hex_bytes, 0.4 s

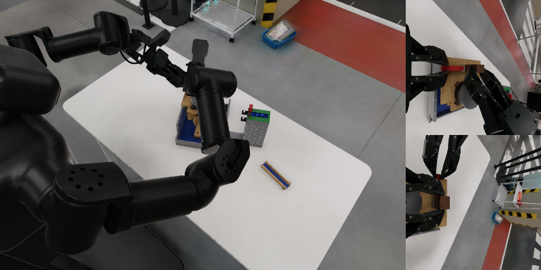R 1 792 790, 14 71 69, 98 0 -20, 30. L -73 819 807, 73 67 -15, -19 -1 -98, 14. Camera 976, -1 83 56, 100 1 0

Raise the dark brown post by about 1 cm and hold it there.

800800800800800800C0E84180284B800800800FFF
